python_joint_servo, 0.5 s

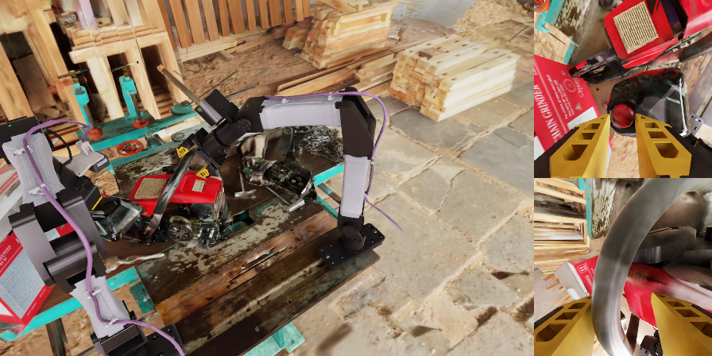R joints 43 94 82 -32 -6 95, 323 17 230, 44 56 -70, -58 -42 -70, 58. L joints 5 87 92 -84 20 63, 295 281 249, 22 -32 -92, -86 -51 -3, 26. Camera -432 224 837, 65 -38 -66, -51 -86 0
right.servo_j([0.751, 1.645, 1.423, -0.565, -0.105, 1.666])
right.gripper.move(0.058)
left.servo_j([0.091, 1.519, 1.612, -1.460, 0.347, 1.098])
left.gripper.move(0.026)

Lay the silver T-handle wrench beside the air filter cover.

right.servo_j([0.649, 1.451, 1.395, -0.768, -0.190, 1.506])
right.gripper.move(0.050)
left.servo_j([0.114, 1.280, 1.348, -1.507, 0.442, 1.365])
left.gripper.move(0.000)
